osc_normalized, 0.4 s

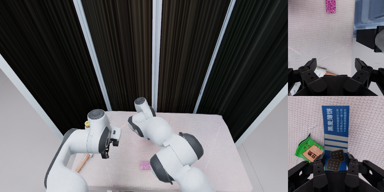R 618 32 120, 10 -17 -98, -15 97 -18, 44. L 325 257 309, -1 2 -100, -100 2 1, 85. Camera -64 29 1151, 70 3 -72, 3 -100 -2

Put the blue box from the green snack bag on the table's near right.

[-0.012, -0.014, 0.000, 0.005, 0.001, -0.004, -0.02, 0.000, 0.000, 0.000, 0.000, 0.000, 0.000, -1.00]
